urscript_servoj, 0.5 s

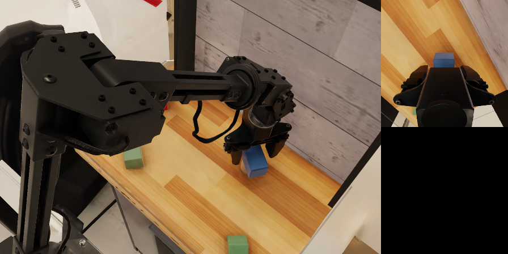R joints -12 25 14 2 53 -67, 336 -67 54, -1 1 -100, 80 -59 -1, 48. Camera 33 -195 597, 42 36 -83, 65 -76 0
servoj([-0.2128, 0.4352, 0.2385, 0.0357, 0.9324, -1.1707])
rq_move(18)

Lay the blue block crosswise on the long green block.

servoj([-0.2112, 0.4476, 0.2413, 0.0358, 0.9161, -1.1707])
rq_move(255)
